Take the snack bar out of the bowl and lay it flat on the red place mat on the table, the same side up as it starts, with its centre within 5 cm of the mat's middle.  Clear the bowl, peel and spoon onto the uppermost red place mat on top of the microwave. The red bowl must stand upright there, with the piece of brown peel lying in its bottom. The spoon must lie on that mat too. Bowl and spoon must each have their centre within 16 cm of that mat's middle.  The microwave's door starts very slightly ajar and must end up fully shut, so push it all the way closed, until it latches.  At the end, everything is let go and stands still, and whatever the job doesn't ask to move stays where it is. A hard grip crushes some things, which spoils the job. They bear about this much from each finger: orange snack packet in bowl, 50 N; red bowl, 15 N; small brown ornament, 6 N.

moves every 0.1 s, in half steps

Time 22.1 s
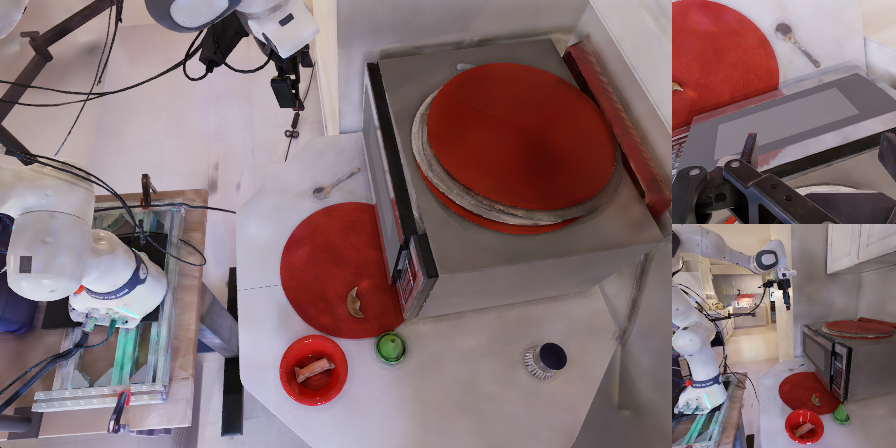C563 R488644390519597513515484598088e364580335

R502524504498494499488
R504548508497488498488
R509590517497478495490
R512622524495470491500
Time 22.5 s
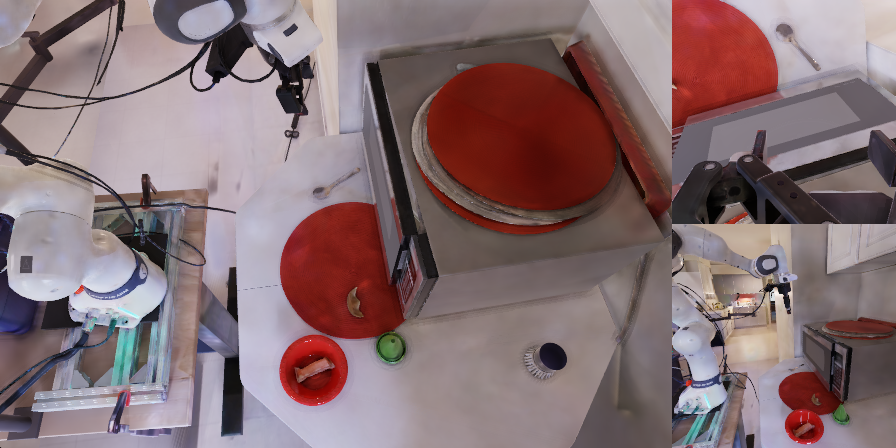C563 R489651392519597513509485598076e366580336

R513648528493464489500
R513660528491460488500
R513664528491458488500
R516664528491456488500
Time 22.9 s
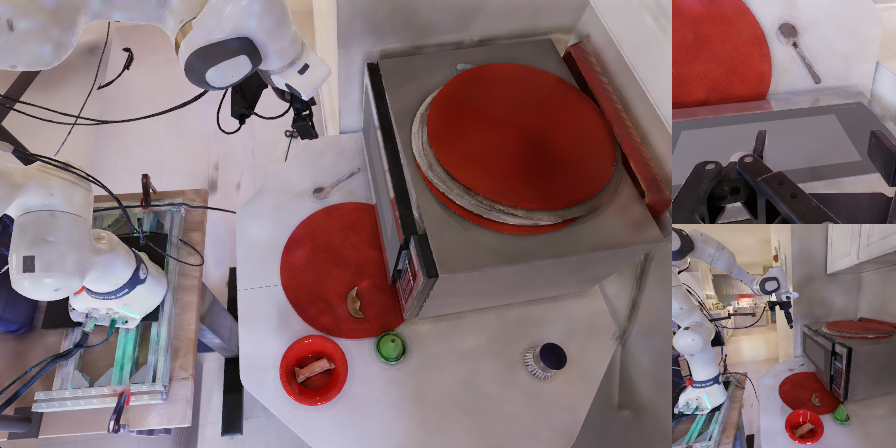C563 R490675396521597514490488599076e374579337

R516664528491456488500
R517664531493456487500
R518664532494456488500
R519666535494456488500
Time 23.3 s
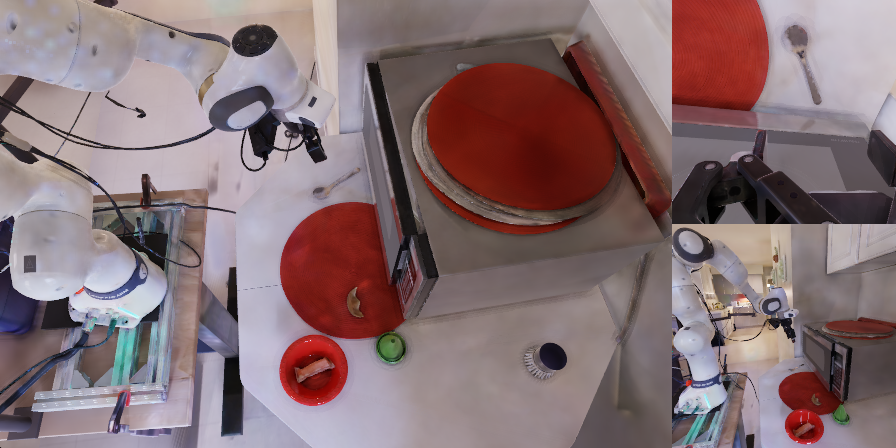C563 R492700400524596515469493595076e389580341

R520666536497456488500
R522668540497456488500
R522656537499458489500
R523646533499464492500
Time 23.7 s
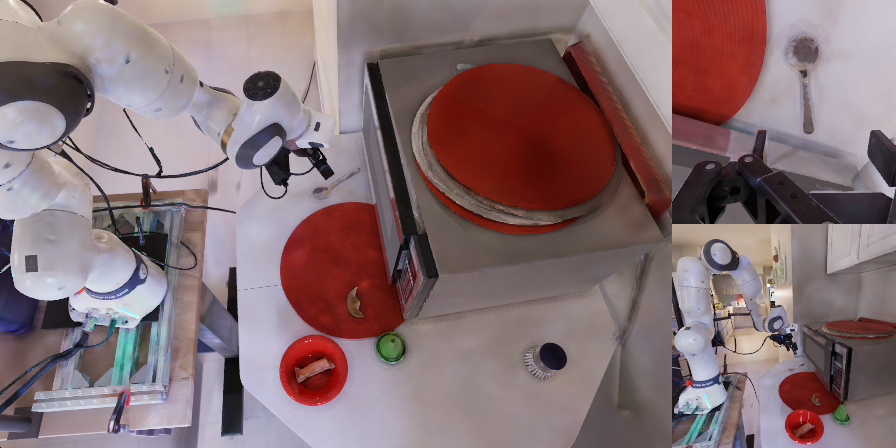C563 R493724404526595518448498585076e410585345

R522612530501474493500
R523580528499482494500
R521544522501490496500
R520516516501496496500
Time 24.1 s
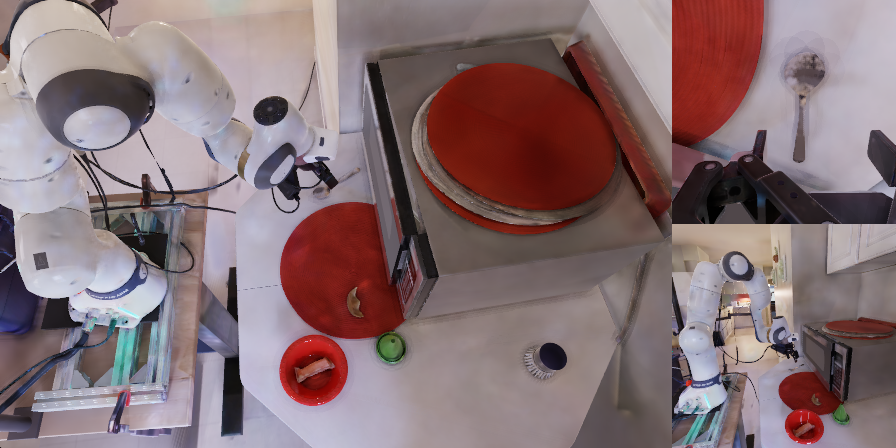C563 R494737407526595520440499580076e423592351

R518500509
R515492504
R512492504
R509494505
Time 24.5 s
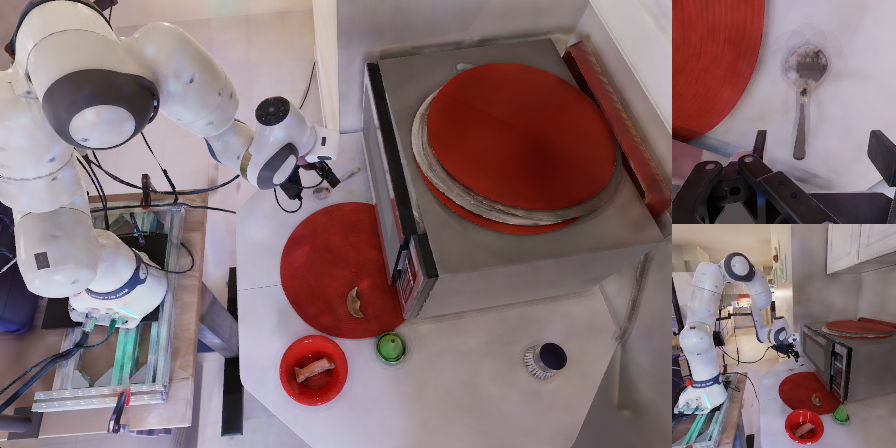C563 R495737408526594521439500580076e423593351

R508494503
R503496502
hold
hold
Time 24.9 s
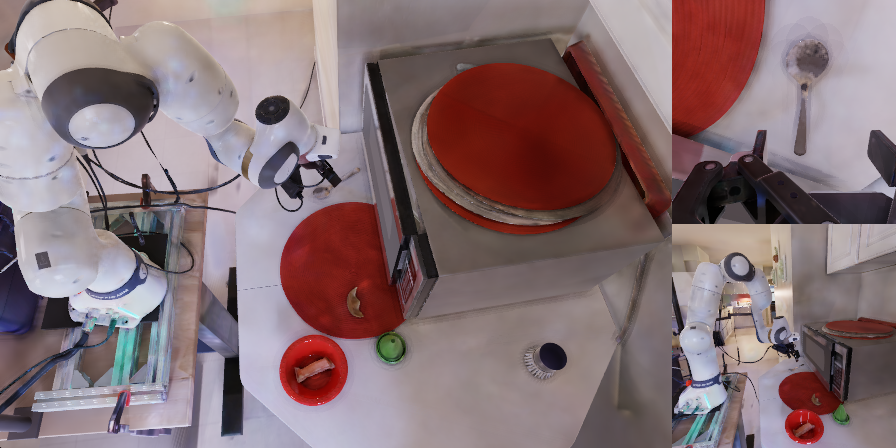C563 R496737408527594521440500580076e423593352

hold
hold
R509522502500500500465
R516546505500500500465
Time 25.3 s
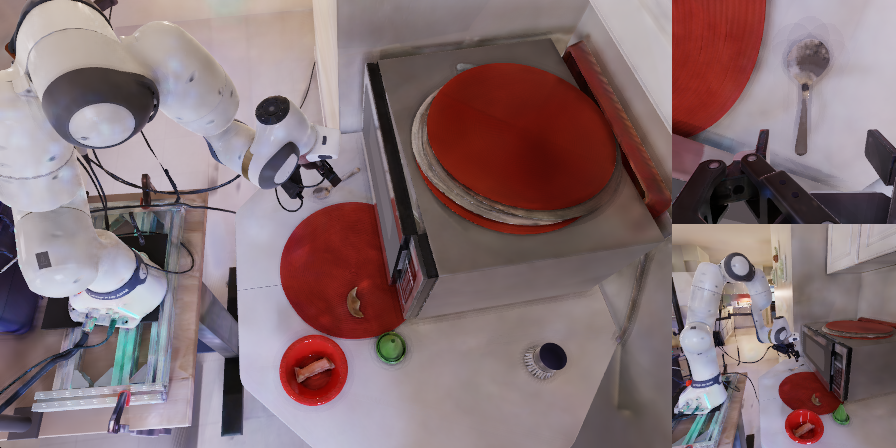C563 R496737408527594521440500580068e424593353

R523568510500500500468
R525582517500500500478
R524578518502500501488
R521566519
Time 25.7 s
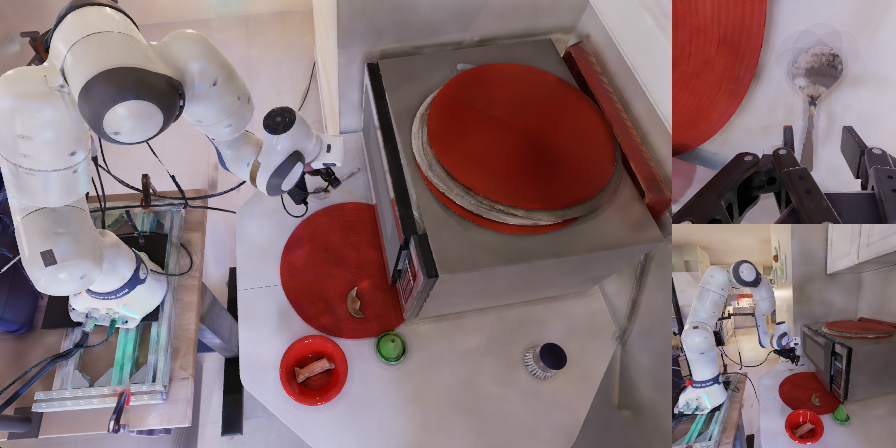C563 R499747409527594521440500580040e429599358

R520552516
R520544513
R515530510
R509520507
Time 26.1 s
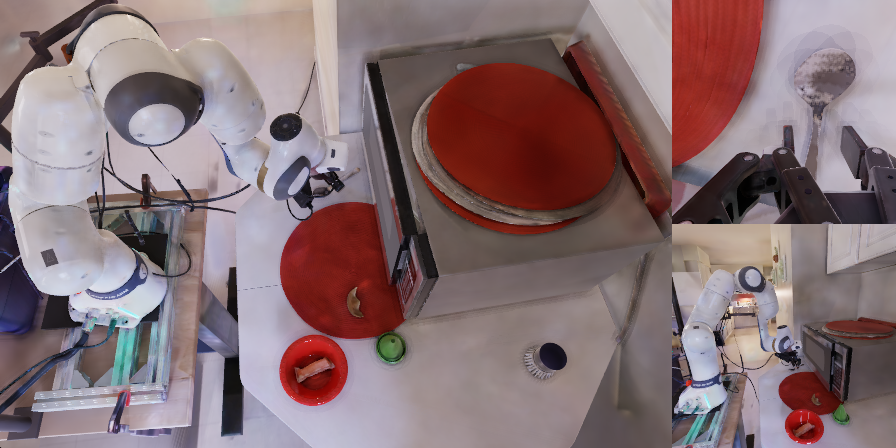C563 R501752411527594521439500580040e433604361

R506512505
R503506502
R503504502
R502504501
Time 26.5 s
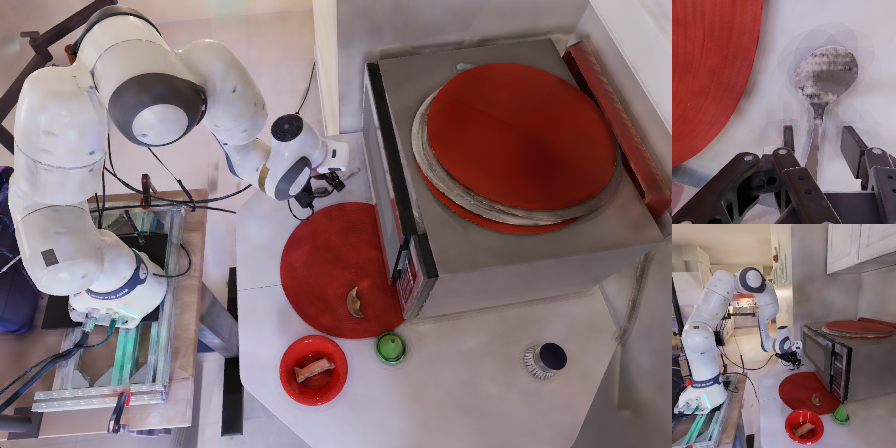C563 R501753411527594521439500580040e434605361

R502504501500500500460
R500504500500500500460
R500504500500500500463
R501502498500502500474
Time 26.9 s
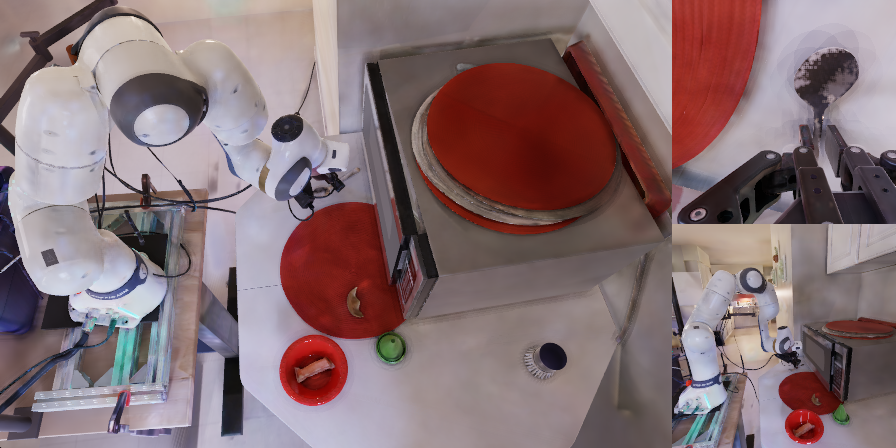C563 R501753411527594521440499580013e434605361

R501500498500500500484
R500500500500500500491
R500500500498498499491
R500500500498498499491
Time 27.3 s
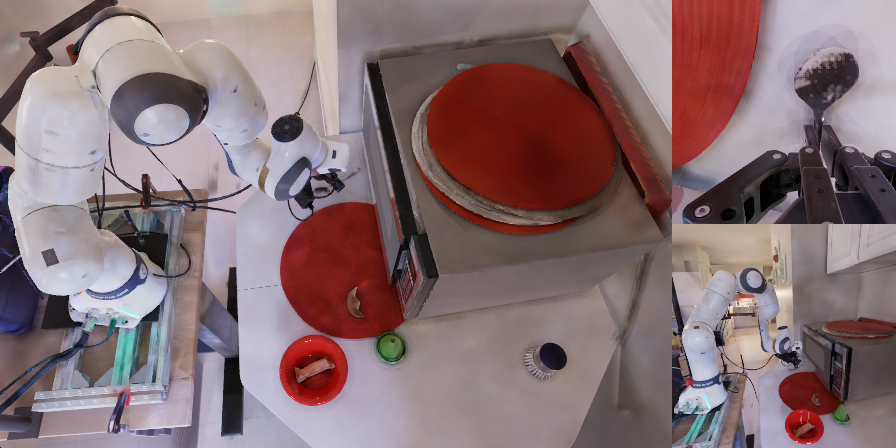C563 R501753411527594521440500580010e434605362

hold
hold
hold
hold
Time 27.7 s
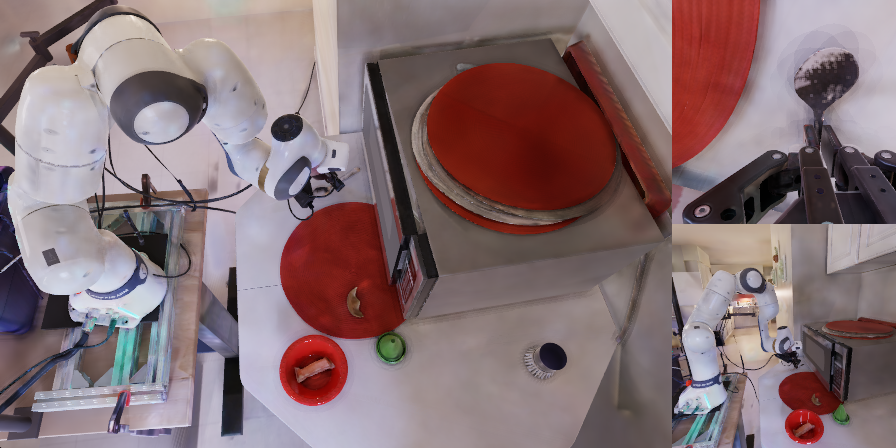C563 R501753411528594521440500580010e434605362

R497486495
R493474492
R487456490
R481438485
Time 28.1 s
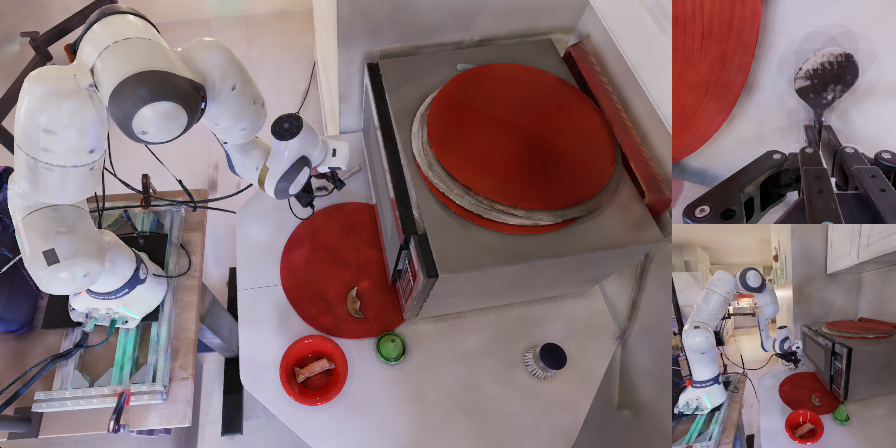C563 R502752411528594521439500580010e433604361

R472418478
R462406470
R464424472
R467446474496500505491
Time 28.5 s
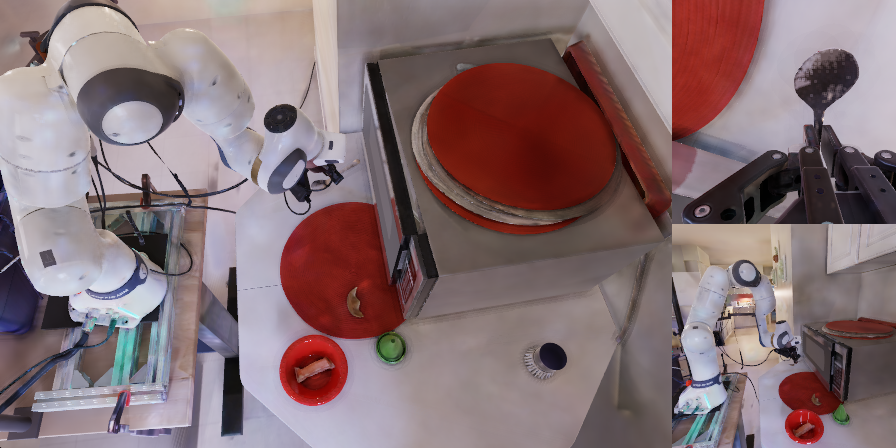C563 R500742410529593522440500580010e428598357

R472470478496500505491
R475484483496500505491
R480490487496500505491
R483490489496500505491
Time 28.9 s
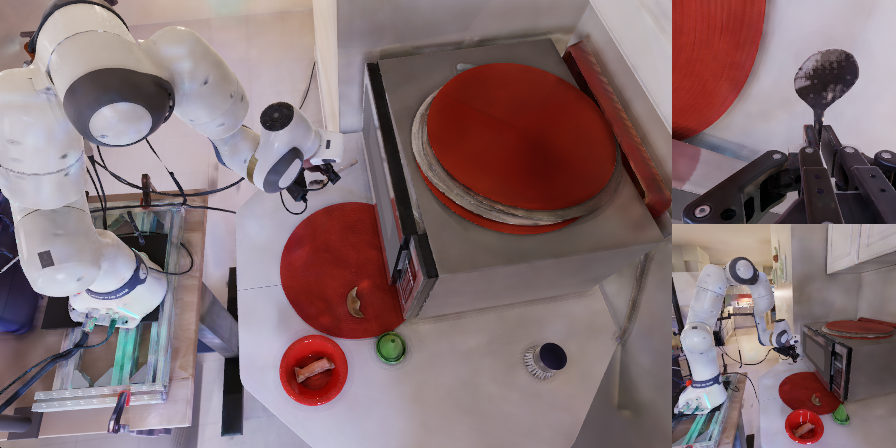C563 R498741409528593522440499580010e427596354

R487488490
R492488491
R495492493
R497498498
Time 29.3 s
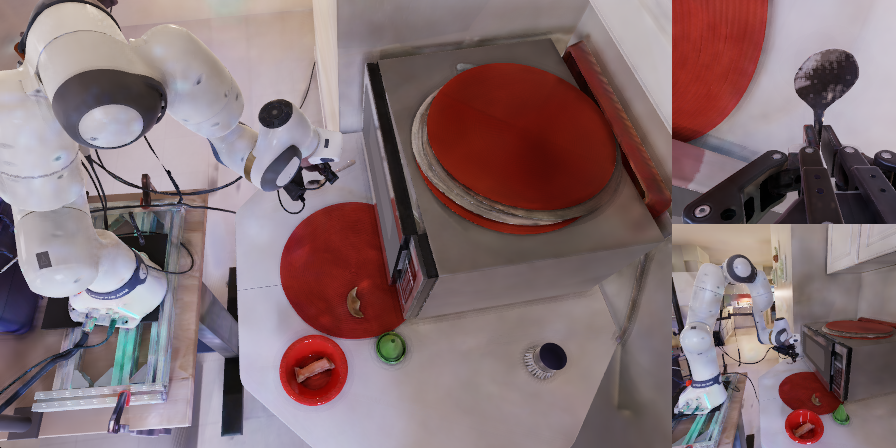C563 R497739408527594521440500580010e425594353

hold
R502504501
R503504502
R503504502
R503504502
R503504502
R503504502
R503504502
R503504502
R503504502
R503502502
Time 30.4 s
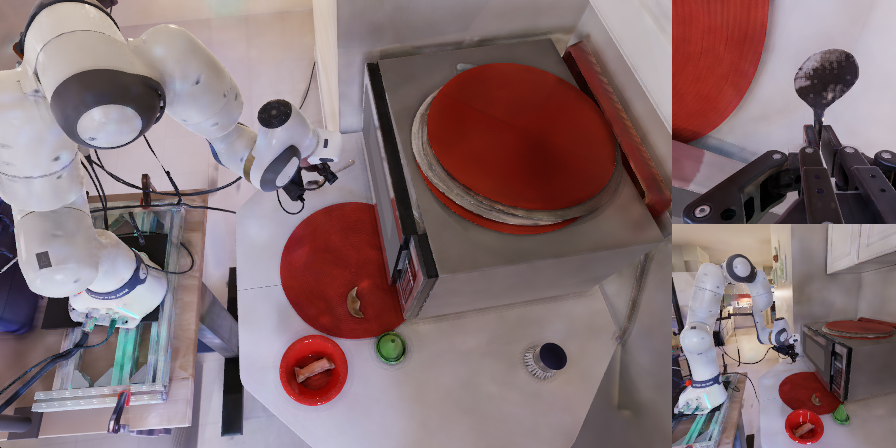C563 R497739407527594521440500580010e425594353

R505502504
R505500504
R503500502
hold
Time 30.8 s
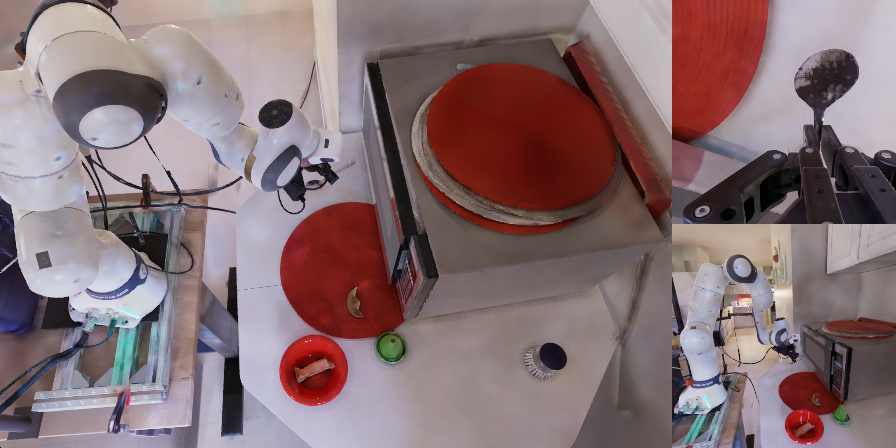C563 R497739408527594521440500580010e425594353

hold
hold
R497476500
R493452499500504500491
R485406496500508500491
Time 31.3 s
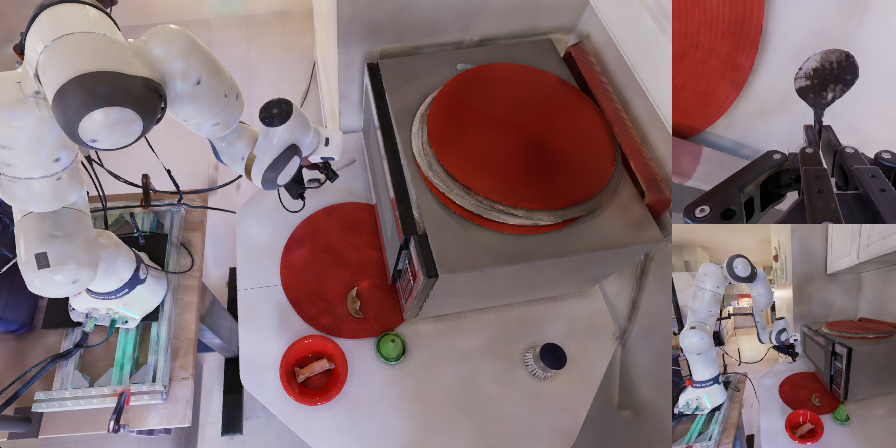C563 R497737409527594522441499580010e423593351

R477364490497512500491
R465330483497516500491
R454312474496516499491
R443310468493514499491
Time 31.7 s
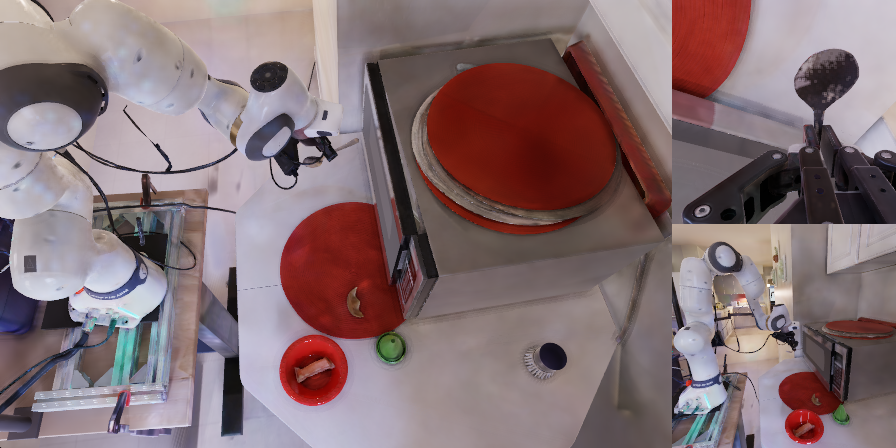C563 R497715411529594521448497585010e408584345

R440314466493514499491
R447316467494514498491
R456318468496516499491
R481324475497518500491
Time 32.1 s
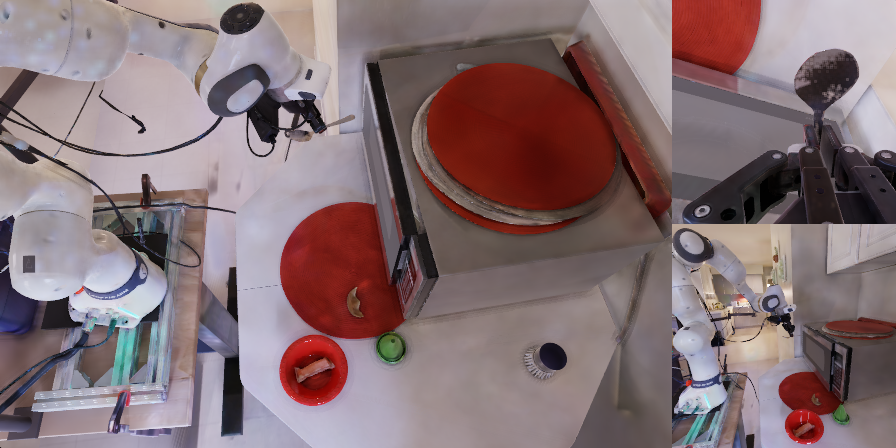C563 R493687408531594515456500590010e384579341

R505326487500520500491
R552346495502522501491
R590368499502524504491
R628408501502524504491
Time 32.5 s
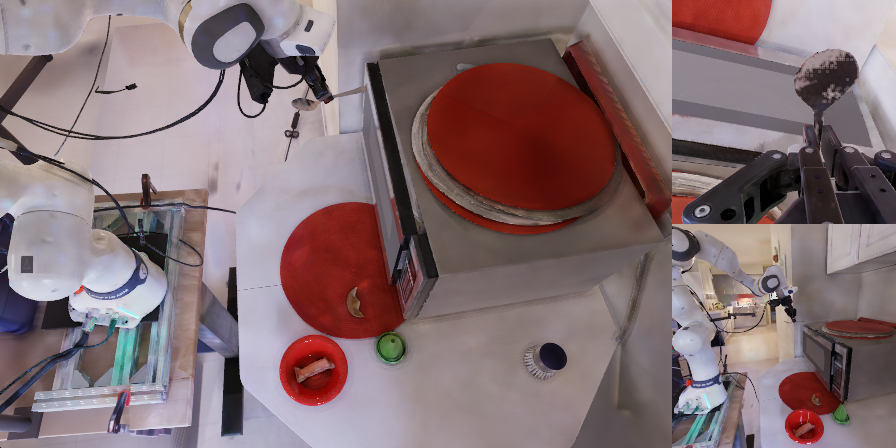C563 R500663406535593511467502594010e377579339

R656440508502522507491
R673478519502520507491
R683502526504518508491
R688516533504516508491
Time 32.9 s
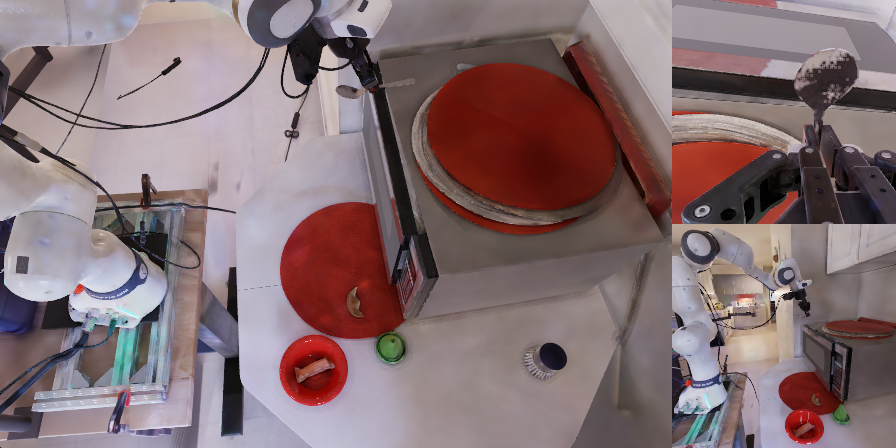C563 R524656404537593506478502597010e397581341

R687522534504516508491
R688522535504514508491
R688520533504514508491
R687520534503514505491
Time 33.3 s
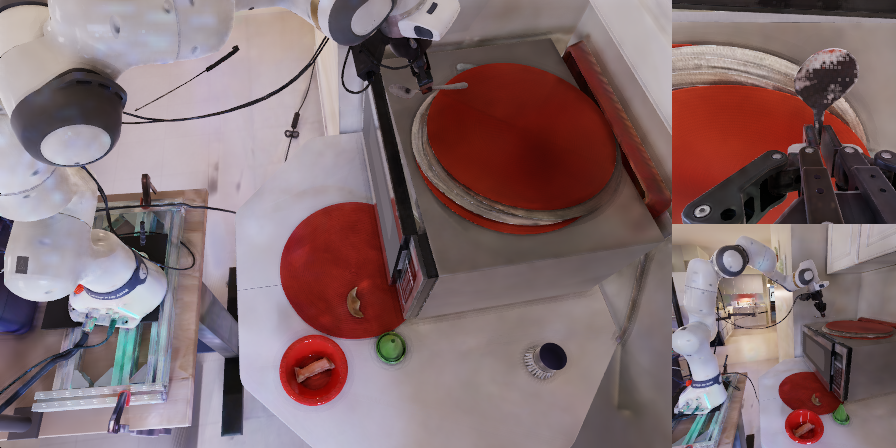C563 R550659405536593504486501599010e422591344

R684520535503514505491
R656530538502512504491
R633534538502508504491
R591538536
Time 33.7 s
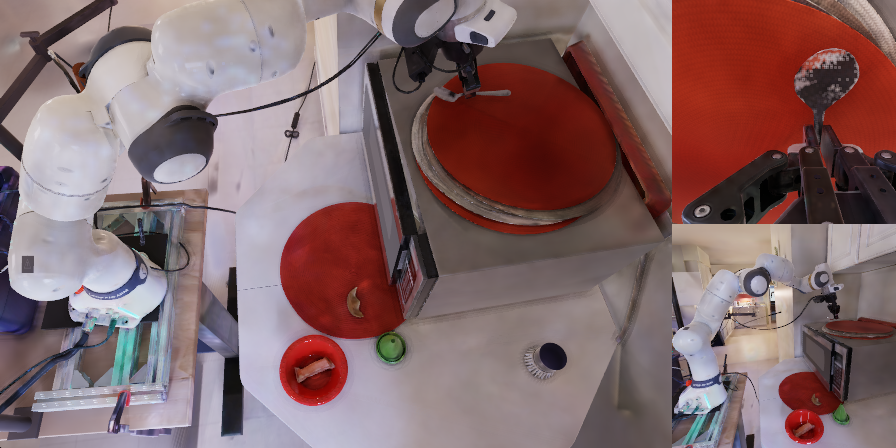C563 R572664406534594502493500600010e441608350

R553546533
R523544528
R507536523
R500526520
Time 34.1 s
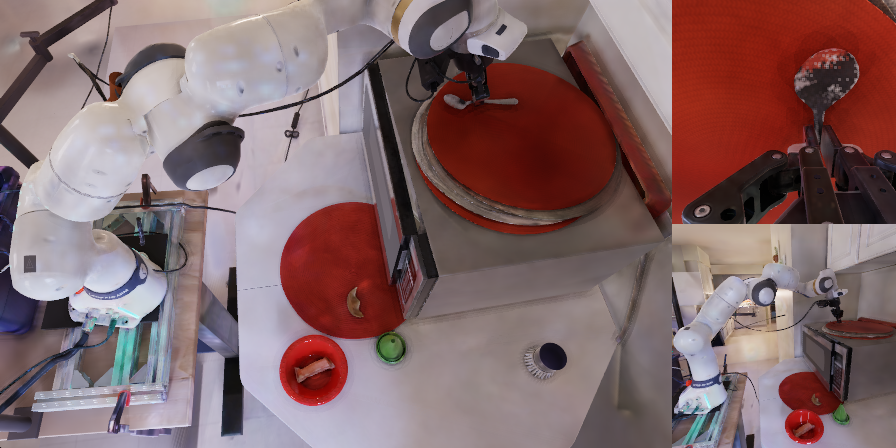C563 R577671408533594502494500600010e447616352

R498522519
R500514520
R498510519
R498508519
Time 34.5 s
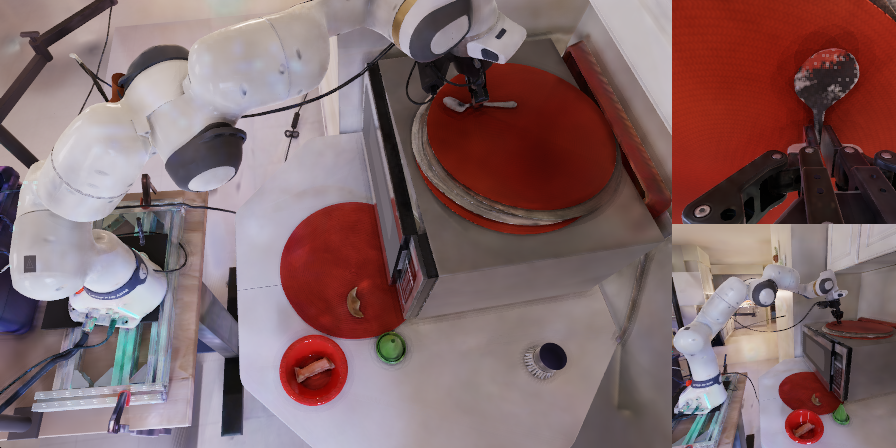C563 R577673408532595502494500600010e448617353

R498506519
R498504519
R497504520
R496504518500498497519
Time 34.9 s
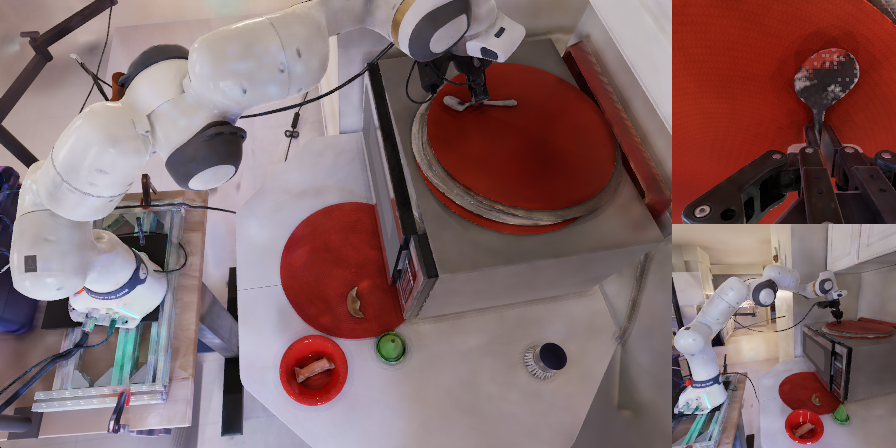C563 R577673409533594502494500600010e448617353

R496504512501498498519
R496504505500500500518
R497502498500500500508
R495498496
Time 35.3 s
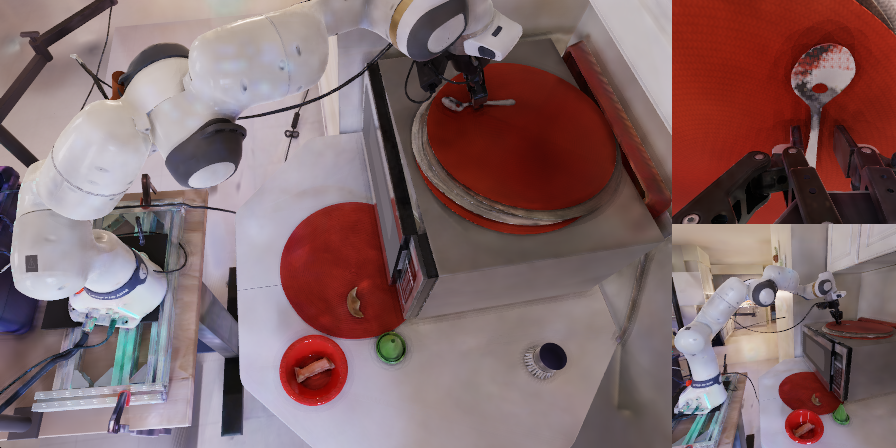C563 R577674410534594502493500600029e447617354

R494498498
R494496498
R494496498
R496496499
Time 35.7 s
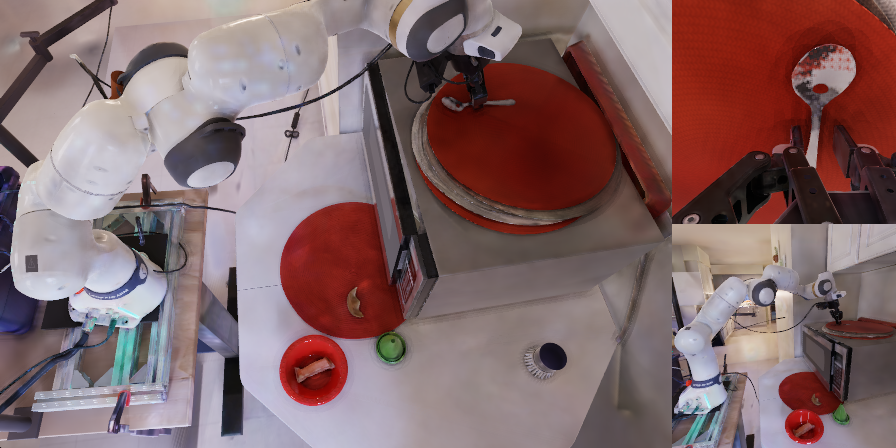C563 R577673410535594502493500600028e447617354

R496498499
hold
hold
hold
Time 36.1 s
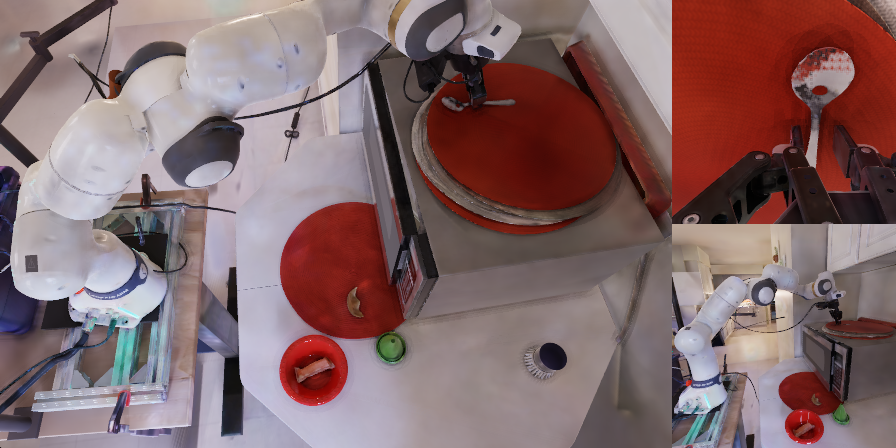C563 R576673410534594502493500600028e447616354

hold
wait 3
R492472501
R482444501
R453434479
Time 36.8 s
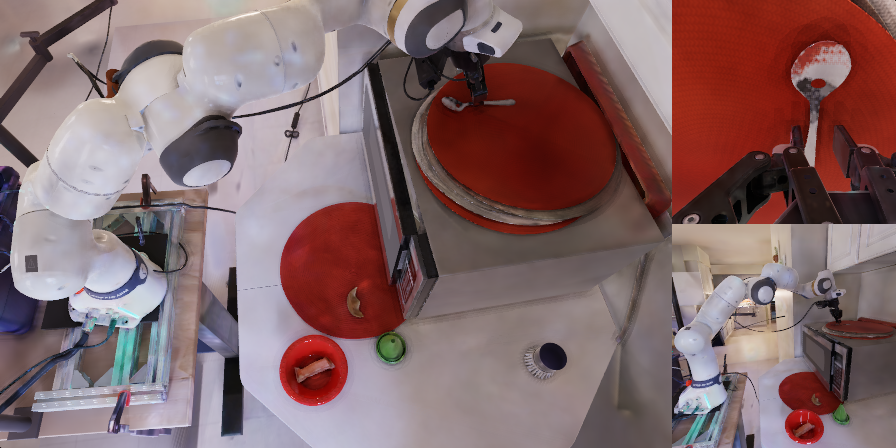C563 R576669410535593503493499600028e445614352

R425436454
R391470415499496504500
R369500388498494503500
R353528367498492503500
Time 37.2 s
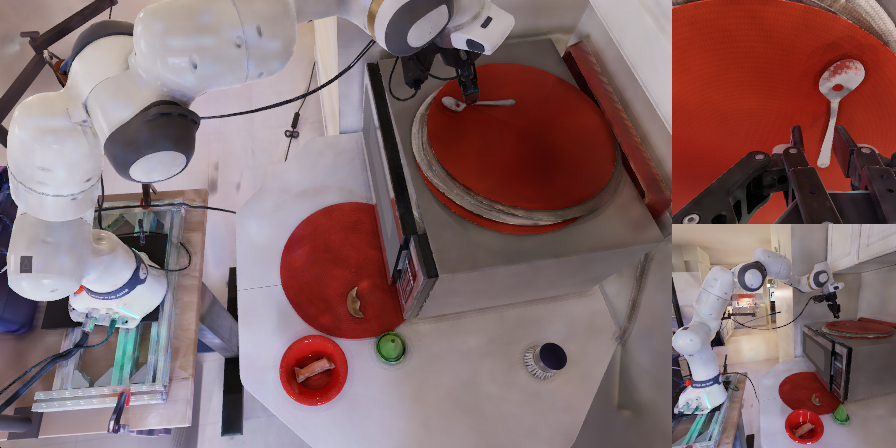C563 R569661403536593505494497600028e437602347

R332556358493492505500
R312586358490490510500
R302606360490490513500
R304606364491488511500
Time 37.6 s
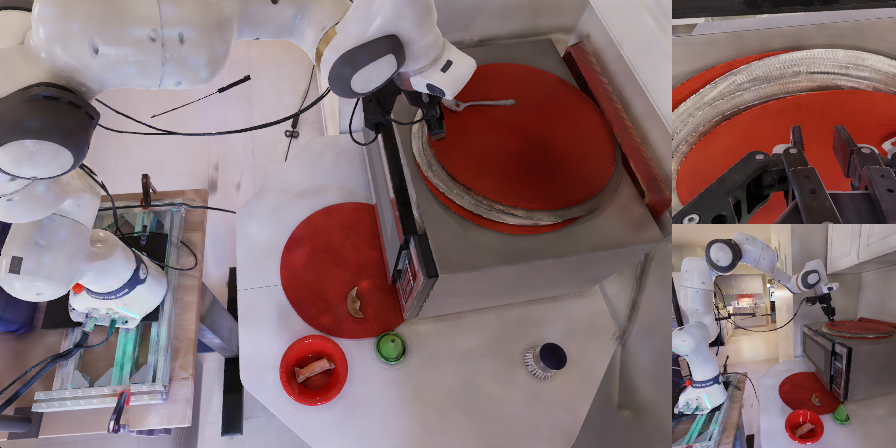C563 R548666380535593505493497600028e414585338

R317584367492490507500
R337550370493490499500
R351526376495490496500
R387530404497490495500
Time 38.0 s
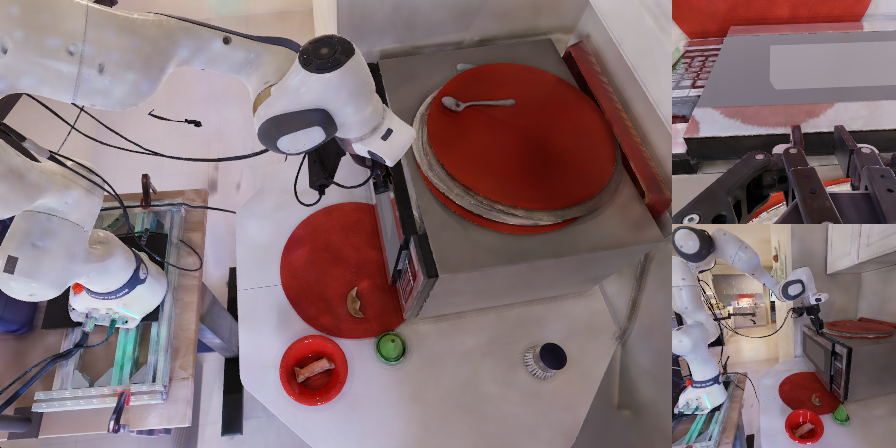C563 R525677359532595505491498600028e394579336

R419540429497490495500
R463556466497490495500
R498568493497490495500
R531554512498490496500
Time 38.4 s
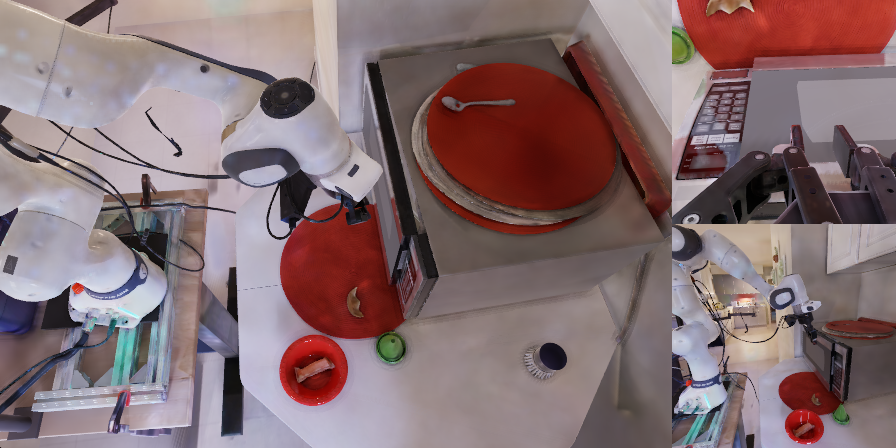C563 R516686351533594504492499600028e387579336

R554538519497488498500
R568518523497488498500
R578504523497490498500
R578496523498490499500
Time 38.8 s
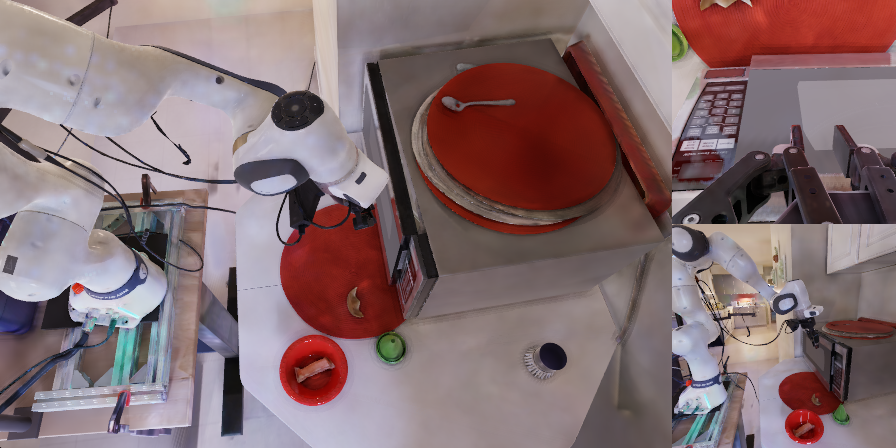C563 R520690351534594505490499600028e393579336

R576494524498492499500
R570494521497492500500
R565496521497492500500
R562496521497494500500
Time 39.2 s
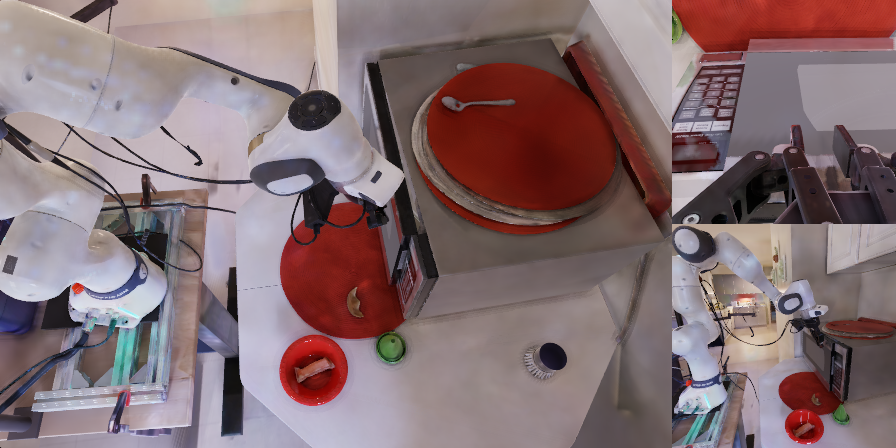C563 R526690352534594505489498599028e398580335

R561496522497494500500
R560496521496494502500
R560496521496494502500
R562494521497494500500
